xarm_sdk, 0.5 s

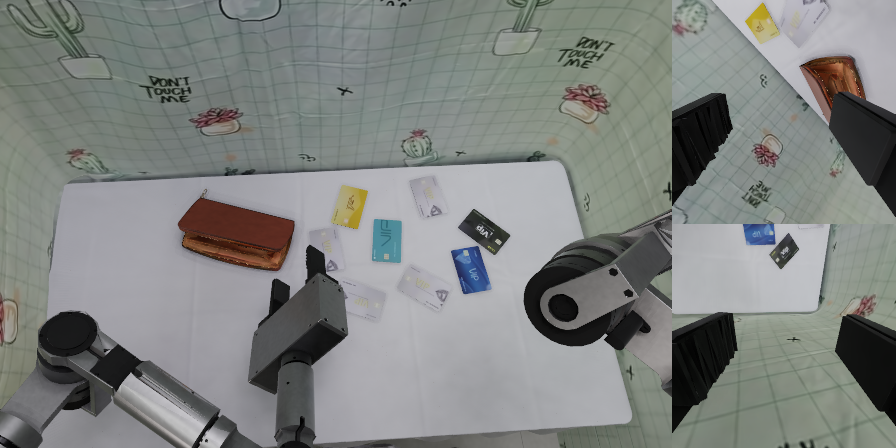R 407 -412 370, 28 1 -96, 96 2 28, 72. L 398 61 157, 84 1 -54, -40 68 -61, 72. Camera 190 14 832, 39 -2 -92, -5 -100 0
right.set_servo_cartesian([407.1, -411.7, 369.8, 163.5, -0.4, 91.4])
right.set_gripper_position(847)
left.set_servo_cartesian([397.7, 60.9, 157.3, -131.5, 35.4, -116.4])
left.set_gripper_position(850)

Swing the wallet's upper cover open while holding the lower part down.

left.set_servo_cartesian([400.0, 55.5, 137.3, -120.9, 24.0, -109.6])
